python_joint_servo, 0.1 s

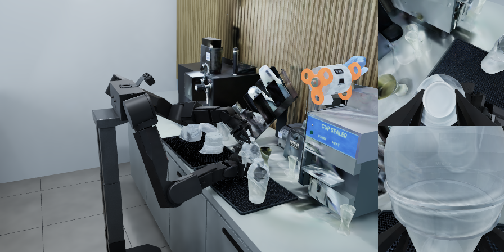R joints -13 25 26 -89 -27 -10 2, 649 -200 68, 98 22 -2, 22 -98 1, 82. L joints 62 3 -65 73 51 11 -54, 650 -197 184, 46 -61 -64, -80 -60 0, 41. Torso joints 20. Base. Camera -195 -1588 840, 33 88 -34, 93 -36 0
right.servo_j([-0.231, 0.429, 0.449, -1.550, -0.476, -0.175, 0.032])
right.gripper.move(0.082)
left.servo_j([1.080, 0.056, -1.130, 1.267, 0.897, 0.197, -0.949])
left.gripper.move(0.041)
torso.move(0.020)
base.move(0.000, 0.000, 0.000)

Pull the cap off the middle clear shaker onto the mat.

right.gripper.move(0.041)
left.servo_j([1.084, 0.055, -1.130, 1.273, 0.893, 0.200, -0.950])
left.gripper.move(0.000)
